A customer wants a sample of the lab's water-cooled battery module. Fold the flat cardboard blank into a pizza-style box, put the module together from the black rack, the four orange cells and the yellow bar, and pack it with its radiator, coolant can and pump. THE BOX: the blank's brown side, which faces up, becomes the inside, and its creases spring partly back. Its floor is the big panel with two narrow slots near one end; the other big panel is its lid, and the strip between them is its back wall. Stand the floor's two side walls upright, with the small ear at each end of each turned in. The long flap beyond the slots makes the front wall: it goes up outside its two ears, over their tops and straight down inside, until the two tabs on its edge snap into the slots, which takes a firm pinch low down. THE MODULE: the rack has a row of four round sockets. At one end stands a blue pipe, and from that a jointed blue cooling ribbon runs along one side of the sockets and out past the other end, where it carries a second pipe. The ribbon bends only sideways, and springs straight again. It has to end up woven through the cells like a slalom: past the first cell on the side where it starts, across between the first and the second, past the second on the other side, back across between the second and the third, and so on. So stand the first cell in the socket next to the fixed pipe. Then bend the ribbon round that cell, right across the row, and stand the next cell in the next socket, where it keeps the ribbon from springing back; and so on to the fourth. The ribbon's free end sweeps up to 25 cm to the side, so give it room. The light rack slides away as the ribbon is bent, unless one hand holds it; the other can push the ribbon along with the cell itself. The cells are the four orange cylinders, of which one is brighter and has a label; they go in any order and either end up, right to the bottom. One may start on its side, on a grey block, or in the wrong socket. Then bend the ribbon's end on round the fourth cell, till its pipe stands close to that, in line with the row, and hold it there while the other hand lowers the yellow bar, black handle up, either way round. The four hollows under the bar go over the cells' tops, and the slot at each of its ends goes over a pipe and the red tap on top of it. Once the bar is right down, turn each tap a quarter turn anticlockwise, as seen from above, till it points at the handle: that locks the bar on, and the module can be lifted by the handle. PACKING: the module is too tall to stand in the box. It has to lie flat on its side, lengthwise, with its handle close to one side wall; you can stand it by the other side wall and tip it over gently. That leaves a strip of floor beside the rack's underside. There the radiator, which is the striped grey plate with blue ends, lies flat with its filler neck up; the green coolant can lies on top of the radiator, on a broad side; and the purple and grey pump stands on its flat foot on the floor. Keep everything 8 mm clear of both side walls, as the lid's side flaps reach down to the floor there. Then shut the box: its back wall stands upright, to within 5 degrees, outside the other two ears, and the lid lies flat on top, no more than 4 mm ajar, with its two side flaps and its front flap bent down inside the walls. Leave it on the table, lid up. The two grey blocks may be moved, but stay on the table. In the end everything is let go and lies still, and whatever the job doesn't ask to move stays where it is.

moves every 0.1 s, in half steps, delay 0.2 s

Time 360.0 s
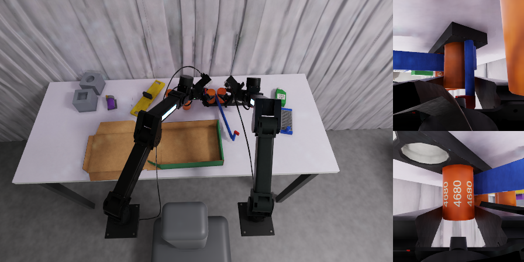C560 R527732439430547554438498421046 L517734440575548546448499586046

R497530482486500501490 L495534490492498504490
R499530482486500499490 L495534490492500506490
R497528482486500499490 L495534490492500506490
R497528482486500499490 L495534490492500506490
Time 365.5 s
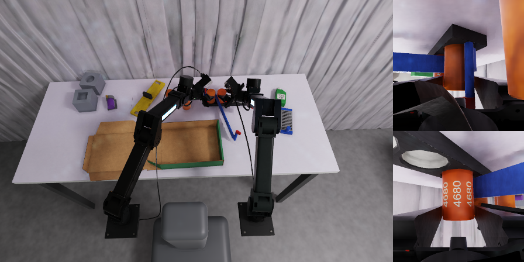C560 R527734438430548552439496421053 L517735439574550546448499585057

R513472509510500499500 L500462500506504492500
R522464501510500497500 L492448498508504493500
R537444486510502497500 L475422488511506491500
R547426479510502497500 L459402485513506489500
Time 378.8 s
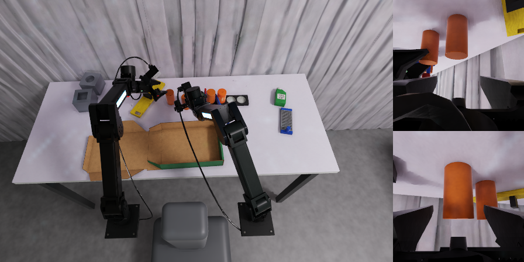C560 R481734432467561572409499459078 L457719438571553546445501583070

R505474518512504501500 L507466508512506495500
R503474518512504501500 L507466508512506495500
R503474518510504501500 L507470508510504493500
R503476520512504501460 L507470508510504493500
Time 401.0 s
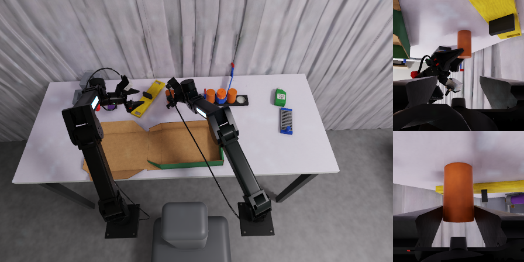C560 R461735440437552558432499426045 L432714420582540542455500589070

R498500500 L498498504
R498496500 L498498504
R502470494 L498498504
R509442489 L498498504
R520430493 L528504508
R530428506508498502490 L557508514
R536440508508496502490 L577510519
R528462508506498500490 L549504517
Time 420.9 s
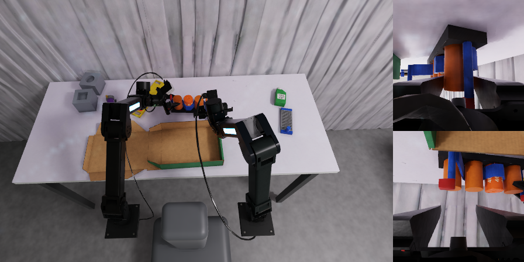C560 R511716407493556582400501491054 L474734429583543536461497592046

R499484490506544508495 L486524497494494508490
R499490488504544508495 L486524497494494508490
R497494486504544506500 L486524499494494508490
R497494486504546506500 L486524497494494508490
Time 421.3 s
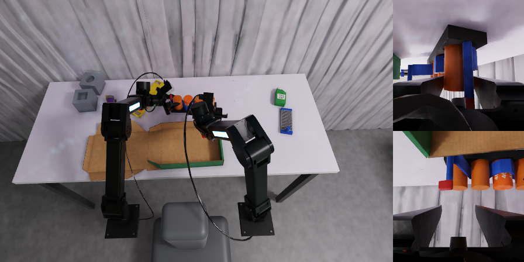C560 R508715404516555582402501518050 L474734429583543536461497592046

R501514488504546506500 L486524497494494508490
R504532492504546506500 L486524497494494508490
R508526496502530506500 L486524497494494508490
R508520500504520506500 L486524499494494508490
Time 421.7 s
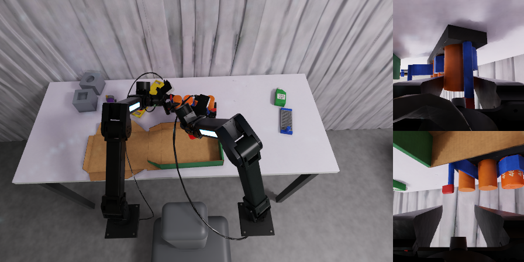C560 R506717401537555575410502543049 L474734429583543536461497592046

R506518508506518506500 L486524497494494508490
R504524506504516504500 L486524497494494508490
R504520506504514504500 L486524497494494508490
R504512508506512506500 L486524497494494508490
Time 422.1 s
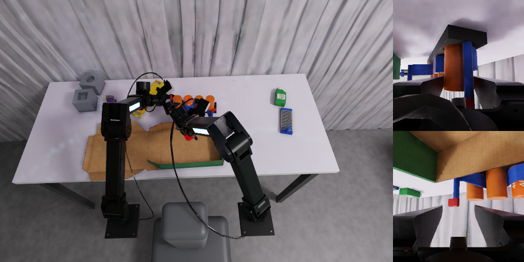C560 R507723400547555569417502555049 L474734429583543536461497592046

R504510506504510506500 L486524497494494508490
R504510506504508504500 L486524499494494508490
R504510508504508504500 L486524499494494508490
R504512508504510504500 L486524497494494508490
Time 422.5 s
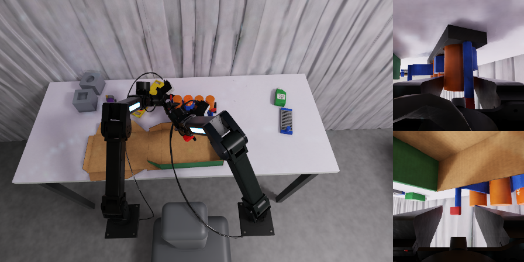C560 R507727400550555566420501560049 L474734429583543536461497592046

R502506508504508504500 L486524497494494508490
R504500506504504502500 L486524497494494508490
R504494506504502502500 L486524497494494508490
R502494508504502504500 L486524499494494508490
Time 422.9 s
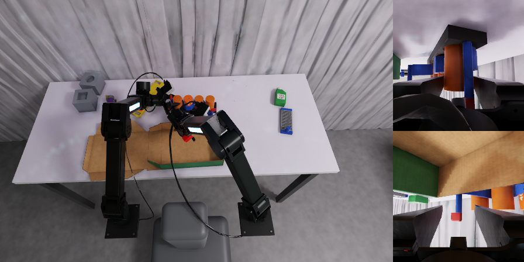C560 R507729400552556565422501562049 L474734429583543536461497592046

R502494508504502504500 L486524497494494508490
R502496508504502504500 L486524497494494508490
R502496506504502504500 L488524497494496508490
R502494508504502504500 L486524497494494508490
R502496508504502504500 L486524497494494508490
R502494508504502504500 L486524497494494508490
R502494508504502504500 L486524497494494508490
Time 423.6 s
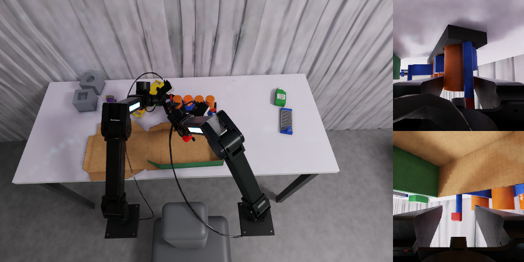C560 R507729400552555565422501562049 L474734429583543536461497592046

R502496508504502504500 L486524497494494508490
R502496508504502504500 L486524497494494508490
R502494508504502504500 L486524499494494508490
R502494508504502504500 L486524499494494508490
R502496508504502504500 L486524497494494508490
R502496508504502504500 L486524497494494508490
R502494508504502504500 L486524499494494508490
R502494508504502504500 L486524497494494508490
R502496508504504504500 L486524497494494508490
R502494508504502504500 L486524497494494508490
R504496506 L486524497494494508490
R504496506 L488524497494494508490
R502494508504502504500 L488524497494494508490
R502494508504502504500 L486524497494494508490
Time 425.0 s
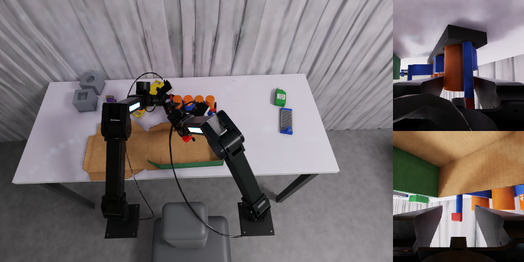C560 R507729400552555565422501562049 L474734429583543536461497592046

R502492508504502504500 L486524499494494508490
R516504529506500504500 L486524497494494508490
R533516548506496504500 L486524497494494508490
R535520550504496504500 L486524497494496508490
R526516542504496504500 L486524497494494508490
R508510529504496506460 L486524497494494508490
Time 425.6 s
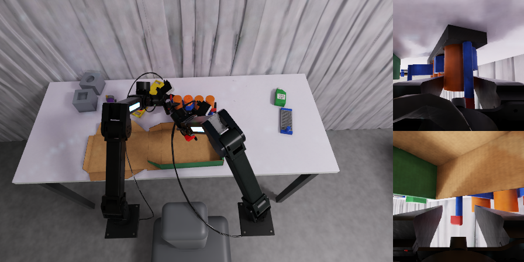C560 R512732405552555566421501562049 L474734429583543536461497592046

R505508522502498506460 L486524497494494508490
R505504516502500504466 L486524497494494508490
R503502512502500504486 L486524499494494508490
R502502508502500504490 L486524499494494508490
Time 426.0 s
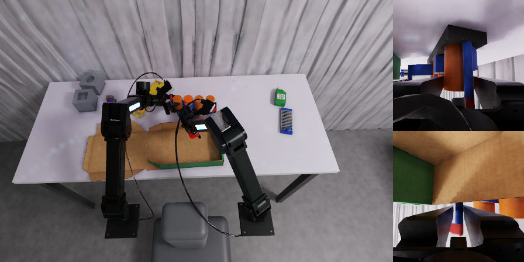C560 R513733408550555567420500560013 L474734429583543536461497592046

R502502508502500504490 L486524497494494508490
R502502508502502504490 L486524497494494508490
R502502508 L486524499494494508490
R507502510502492504490 L486524499494494508490
R511502513502484504490 L486524497494494508490
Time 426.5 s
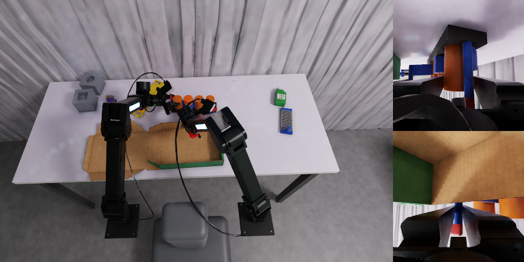C560 R513733408551554567420500560011 L474734429583543536461497592046

R515502519502470504490 L486524497494494508490
R519500521500460504490 L486524499494494508490
R518500525500456504490 L486524499494494508490
R517500525500454502490 L486524497494494508490
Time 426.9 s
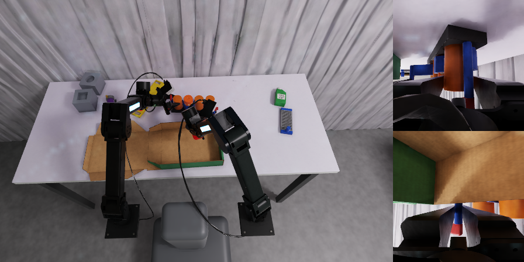C560 R516733409542554573413500550011 L474734429583543536461497592046

R513500525500454502490 L486524497494494508490
R511500525500452502490 L486524499494494508490
R509500525500452502490 L486524499494494508490
R507500522500450502490 L486524497494494508490
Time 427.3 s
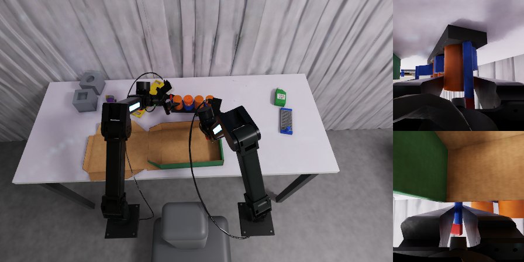C560 R520733412522554581403500526011 L474734429583543536461497592046

R503500520500452500490 L486524497494494508490
R501500520498452500490 L486524499494494508490
R503502518498454500490 L486524497494494508490
R503502518500452500490 L486524497494494508490
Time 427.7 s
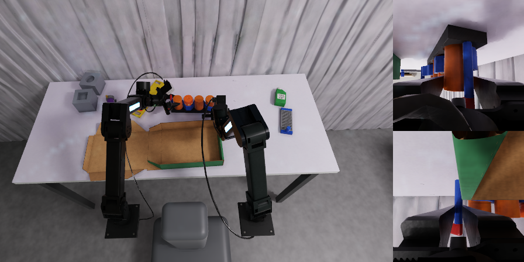C560 R523733416495554584400500495011 L474734429583543536461497592046

R501502518500454500490 L486524497494494508490
R499502518500454500490 L486524497494494508490
R497504516500454500490 L486524497494494508490
R497504514500454500490 L486524497494494508490
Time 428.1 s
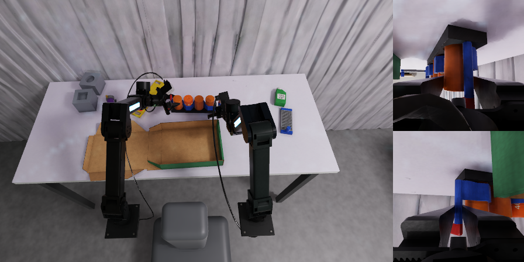C560 R524733420475555580404500470011 L474734429583543536461497592046

R497504514500456500490 L486524497494496508490
R495504514500456500490 L486524497494496508490
R493506512498456500490 L488524497494496508490
R494506508498456498490 L488524497494496508490
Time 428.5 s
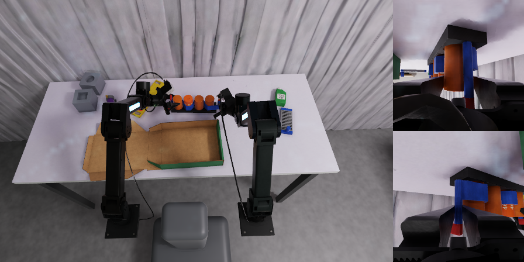C560 R524733423453555569417500444011 L474734429583543536461497592046

R492508504498458498490 L488524497494496508490
R492510502500458498490 L488524495496496508490
R492512500498456498490 L488524495496496508490
R492512500498456498490 L488524497496494508490
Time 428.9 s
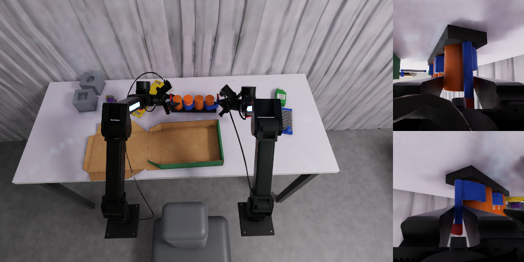C560 R523733426435555552438500422011 L474734429582543536461497592046

R492514496498456498490 L488524497494494508490
R492518494498456498490 L488524497494496508490
R492520494498456496490 L488524497494494508490
R494522492498456496490 L488524497494494508490
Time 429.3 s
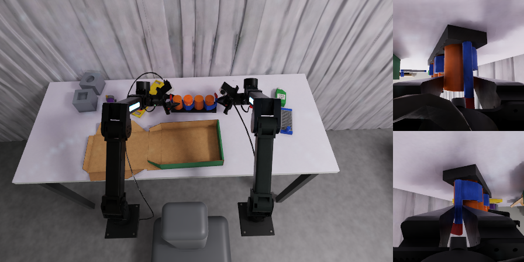C560 R522733428424555534459500409011 L474734429582543536461497592046

R497522488498472496490 L488524497494496508490
R499522486498488496490 L488524497494496508490
R501522490 L488524495494496508490
R499520490 L488524495496494508490
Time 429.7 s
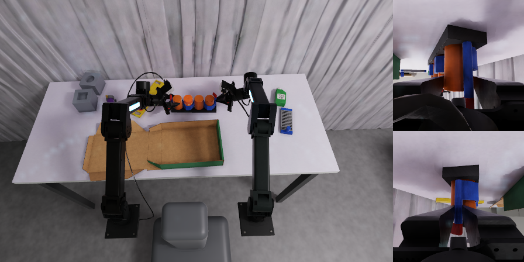C560 R522733429419555518479501402011 L474734429582543536461497592046

R498520492 L488524495496494508490
R498522492 L488524497494494508490
R500522492 L488524497494496508490
R500520492 L488524497494496508490
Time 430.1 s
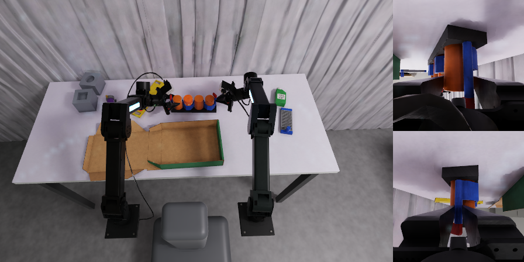C560 R522733429419555518480501402011 L474734429582543537461496592046

R498520492 L488524497494496508490
R498520492 L488524497494494508490
R500520492 L488524497494494508490
R500520492 L488524497494494508490
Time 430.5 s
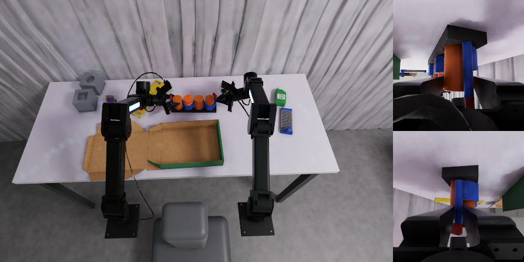C560 R522733429419555518480501402011 L474734429582543536461496592046

R498520492 L492514498496498504525
R500522492 L498502498498500500525
R500522492 L500500498500500500521
R500520492 L502488500502502498505
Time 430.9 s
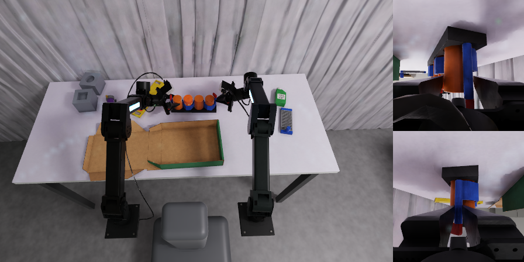C560 R522733429419555517480501402011 L473735429582545537460497592057

R498520492 L494480498
R498522492 L488472495
R500520492 L467452488504502496500
R500520492 L445434481506502496500
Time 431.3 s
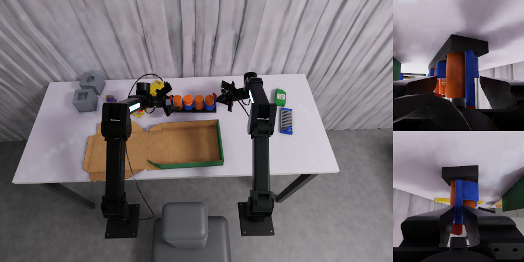C560 R522733429419555517480501402011 L472736428581547536460499592070

R500520492 L451410483506504494500
R498520492 L471396486504504494500
R500520492 L495382490502504494500
R500520492 L504370494502504494500
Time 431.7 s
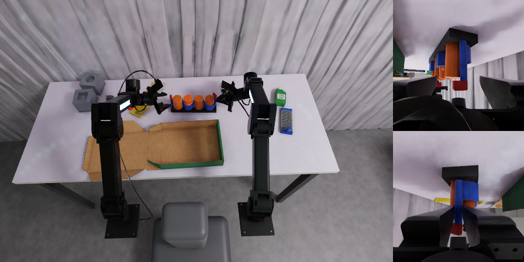C560 R522733429419555517480501402011 L462724425580547538458498591070

R498520492 L506366496500502494495
R500522492 L508370493498502494495
R498520492 L518384493496500492495
R498520492 L526396496494498492500
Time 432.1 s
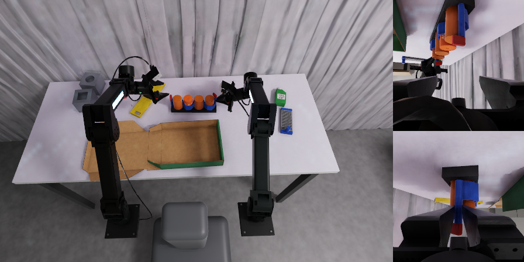C560 R522733429419555517480502402011 L462702426580546538458498591066

R500522492 L550418499493494492487
R500522492 L564434502491492491488
R498520492 L576454507491490491480
R500520492 L576468509491490491485
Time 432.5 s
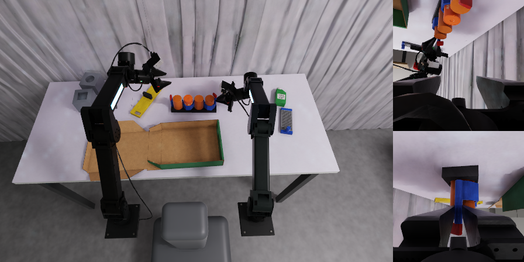C560 R522733429419555517480502402011 L469689426580546538455504589056

R500522492 L568478510491490491492
R498520492 L569484512491490491484
R500520492 L571488514491488491485
R500522492 L569488512493488492492
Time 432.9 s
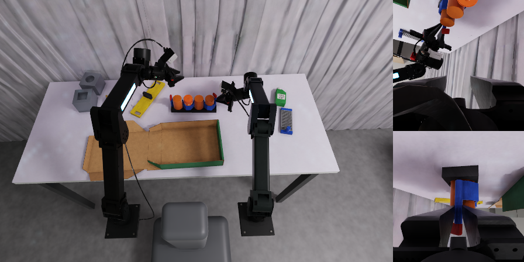C560 R522733429419555517480502402011 L483686427579547540450512586036

R498520492 L566500510495490490488
R500520492 L563512512495490490489
R500522492 L547512511496492492494
R498522492 L538526508496494494495
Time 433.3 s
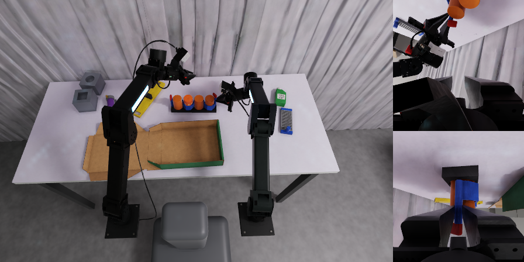C560 R522733429419555517480502402011 L497688429578547542444520580018

R500520492 L536536508498496494495
R500520492 L529540510498496494500
R500520492 L526544508498496496500
R498520492 L524544507502498494500
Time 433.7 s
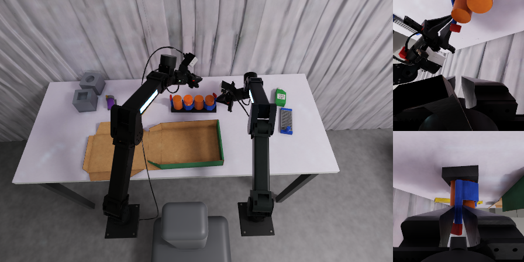C560 R522733429419555517480502402011 L504697430576548544441525577010

R498520492 L522546507502498494500
R498520492 L514528505
R500520492 L514514505504500496491
R500520492 L514510507506500494491
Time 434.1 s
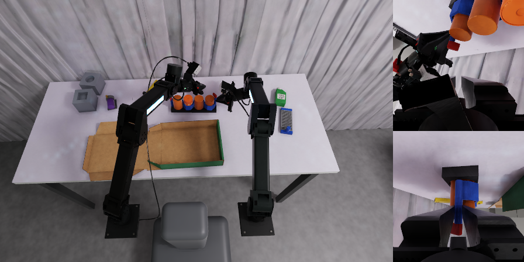C560 R522733429419555517480502402011 L508711430575549544439528574009

R498520492 L514516505504500494500
R500520492 L512514505
R500520492 L510506505
R498520492 L508500504
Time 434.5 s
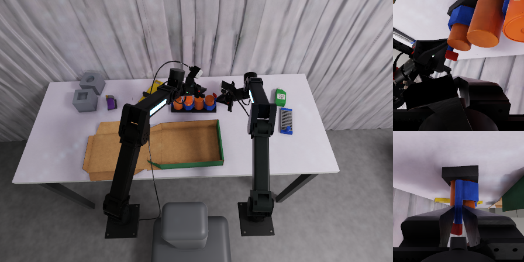C560 R522733428419555517480502402011 L510715431575548545438529573000

R498520492 L508500504502500496500
R500522492 L508500504
R498520492 L508500502
R498520492 L508496504504502496500
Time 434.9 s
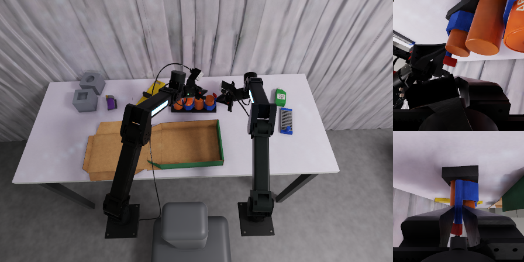C560 R522733428419555517480502402011 L511718431575548545438529573000

R500520492 L506492504504502496500
R500520492 L506488504504502496500
R500520492 L504482504506502496500
R500520492 L504482504506502496500
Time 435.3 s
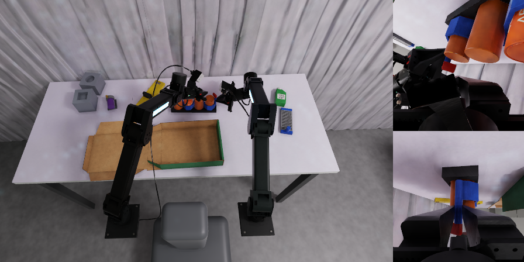C560 R522733428419555517480502402011 L511721431575548545438530572000

R500520492 L504482504506502496500
R498522492 L504484502504502496500
R500520492 L504484502
R500520492 L504484502
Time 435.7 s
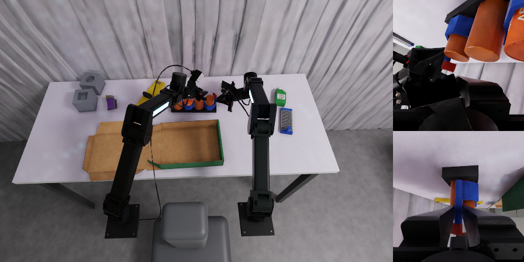C560 R522733428419555517480502402011 L511720431575548545438530572000

R500520492 L504484502
R498520492 L504484502
R498522492 L504484502504502498500
R500520492 L504484502
R500520492 L504488502
R500520492 L502490500
R498520492 L502490500
R498520492 L502490500
R500522492 L502492500
R500520492 L502490500
R498520492 L502490500
R500520492 L502490500
R498520492 L502492500
R500520492 L502492500
R500522492 L502492500
R500520492 L502492500
R500520492 L502492500
R500520492 L508508498
R500520492 L516524497504502498500
R500520492 L522528497
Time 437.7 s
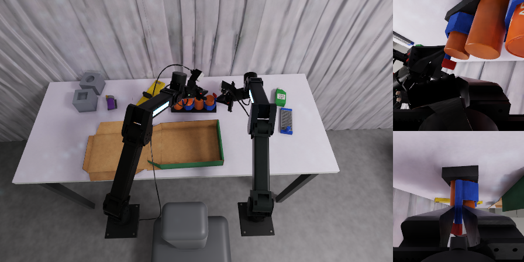C560 R522733428419555517480502402011 L512720432575547546438529573000

R498520492 L524524497
R498520492 L522510501
R500520492 L522500505
R500520492 L520498505
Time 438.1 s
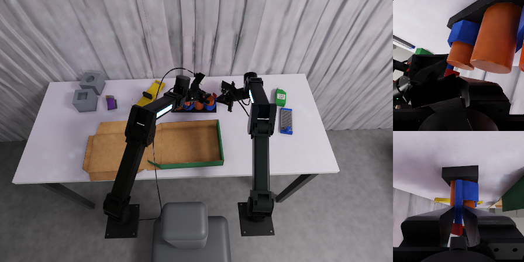C560 R522733428419555517480502402011 L516724431576547545439529574000

R500520492 L518500505
R500520492 L516502503
R498520492 L518502501
R498520492 L514502499
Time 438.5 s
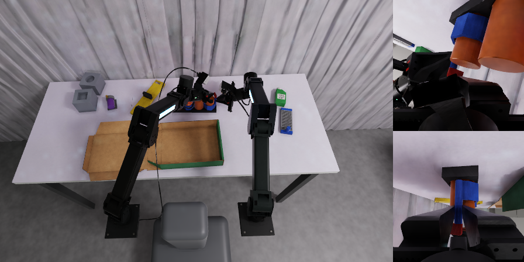C560 R522733428419555517480502402011 L519724432576546546438528574000

R500520492 L510502497
R498520492 L496500494
R498520492 L486498493
R498520492 L470486494
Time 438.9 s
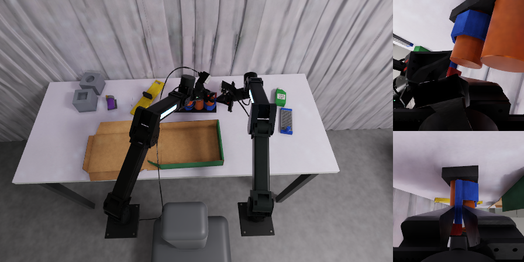C560 R522733428419555517480502402011 L520724432575546547438528573000

R498520492 L460466502
R498520492 L451446507
R498520494 L450442503
R498520494 L472462496
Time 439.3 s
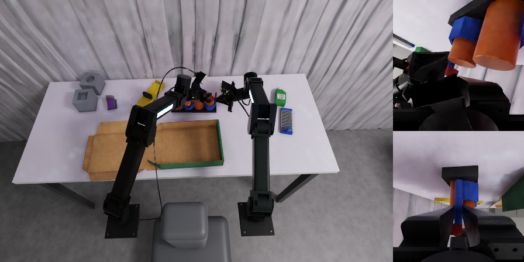C560 R522733428419555517480502402011 L515722431576547546438529573000

R498520492 L492484496
R498520492 L502500494
R498522492 L502500494
R498520494
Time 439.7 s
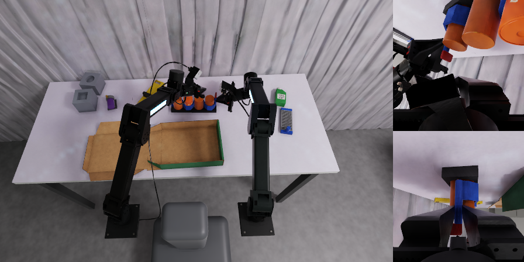C560 R522733428419555517480502402011 L509716432576546547438529573000

R498520494
R498520494
R498520494
R498520492
R498520492
